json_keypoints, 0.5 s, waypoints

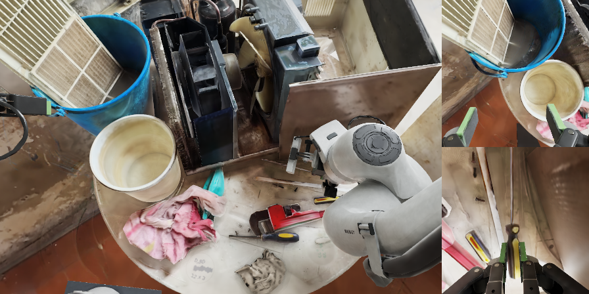R 391 -231 73, 21 -3 -98, 97 -15 21, 19. L 352 368 400, 48 1 -88, 2 -100 0, 91. Camera 100 -28 844, 41 9 -91, 10 -99 -6
{"right": {"points": [365.5, -226.7, 190.2, 371.8, -227.7, 68.8, 409.4, -233.6, 77.0]}, "left": {"points": [293.8, 366.8, 504.9, 352.9, 312.2, 400.0, 350.9, 423.0, 399.7]}}

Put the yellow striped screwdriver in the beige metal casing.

{"right": {"points": [351.7, -232.1, 206.8, 367.4, -234.2, 87.5, 387.0, -237.0, 91.8]}}
